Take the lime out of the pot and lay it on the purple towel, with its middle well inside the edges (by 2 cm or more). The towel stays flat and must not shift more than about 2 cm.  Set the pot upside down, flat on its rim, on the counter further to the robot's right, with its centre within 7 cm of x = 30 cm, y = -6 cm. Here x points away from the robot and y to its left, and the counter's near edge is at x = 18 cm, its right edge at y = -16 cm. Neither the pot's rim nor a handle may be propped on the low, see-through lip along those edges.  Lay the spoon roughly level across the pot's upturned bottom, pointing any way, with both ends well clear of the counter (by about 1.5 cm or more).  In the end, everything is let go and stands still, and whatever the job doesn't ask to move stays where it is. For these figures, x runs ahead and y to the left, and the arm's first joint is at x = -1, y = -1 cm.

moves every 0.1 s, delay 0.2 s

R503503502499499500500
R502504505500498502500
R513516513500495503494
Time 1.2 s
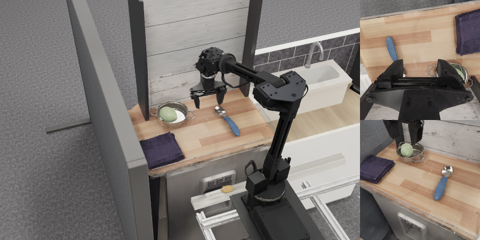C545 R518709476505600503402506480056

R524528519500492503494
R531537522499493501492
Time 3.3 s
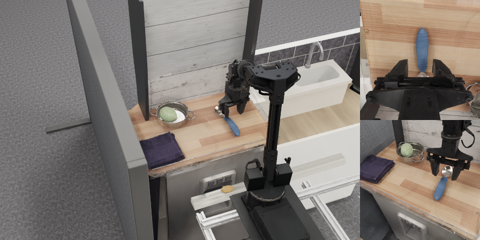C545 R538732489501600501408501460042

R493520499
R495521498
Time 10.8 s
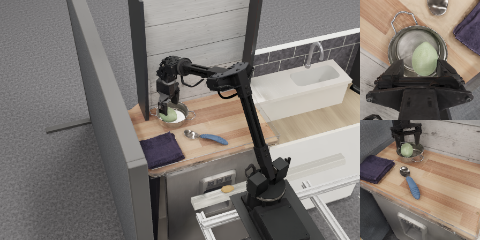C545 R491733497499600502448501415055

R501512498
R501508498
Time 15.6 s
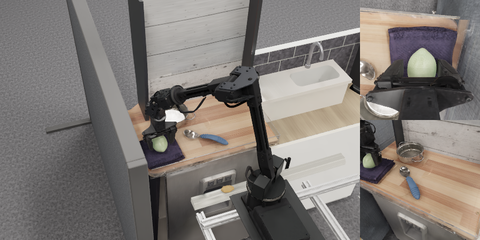C545 R486732462503600499408502460056

R536474549502523523500
R542481550500525523500
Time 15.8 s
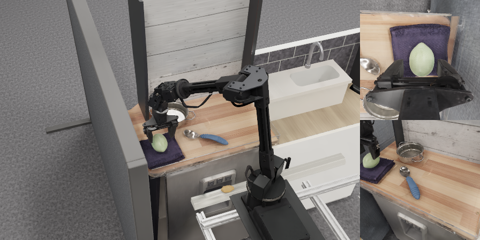C545 R486727465493600500406493467056

R541493547499524521500
R538504542499521519500
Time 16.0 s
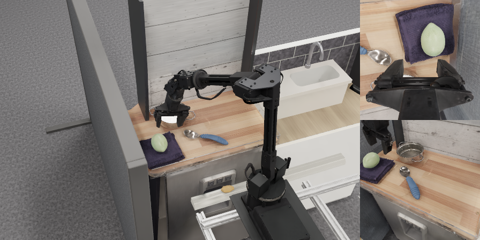C545 R493723475473596502405473485056

R536514537497518517500
R534518534496516515500
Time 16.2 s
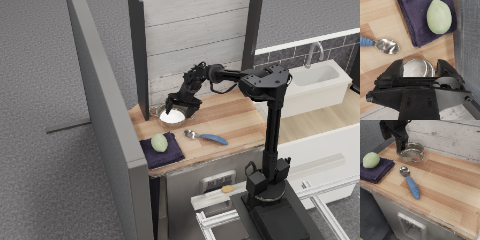C545 R499722483458591506409459497056

R527517525496512510500
R519512515497508505500
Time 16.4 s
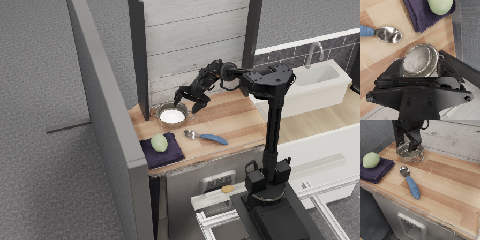C545 R504724490448585509415448506056

R510505507499504502500
R505501504
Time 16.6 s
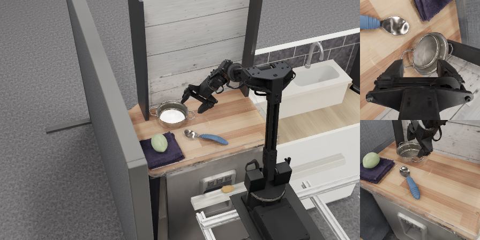C545 R507727493446583510418445513056

R503499503
R503499503
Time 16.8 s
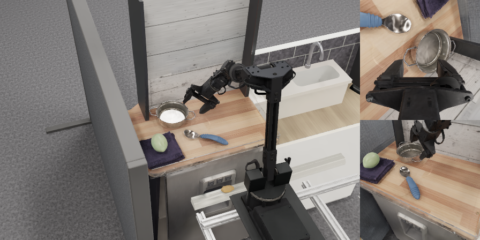C545 R508727493445583510418445514056

R503500502
R503500502
R502499502
hold
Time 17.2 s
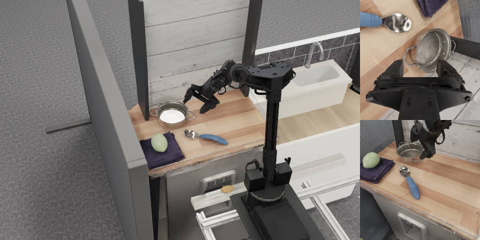C545 R508727493445583510418444514056

hold
hold
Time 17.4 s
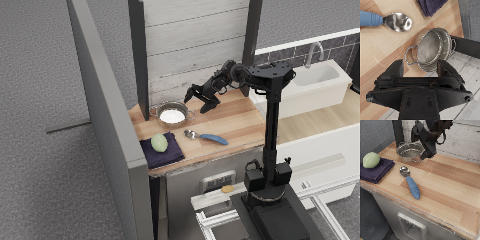C545 R508727493445583510418444514056

R500502500500500501500
R500504500
R498510499500500504500
R497515499501500506500
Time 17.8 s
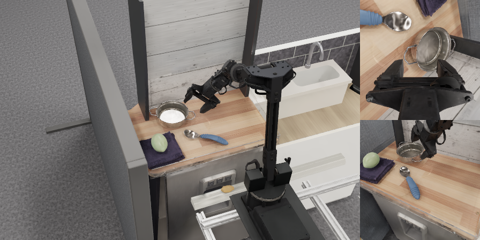C545 R508727494444582511419443514056

R497518498501501507500
R496518498500501509500
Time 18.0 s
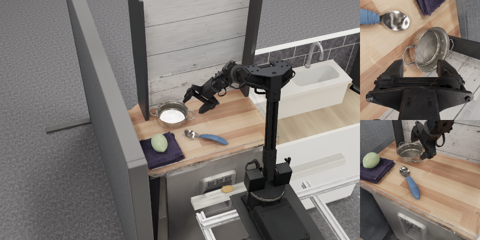C545 R507729494440579512422439512056

R495514499500501512500
R494510499501501515500
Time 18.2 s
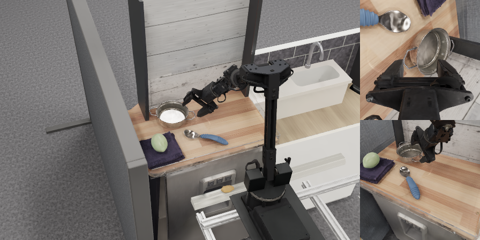C545 R506732494434574513426433511056

R495505498501501516500
R496504498501500516500
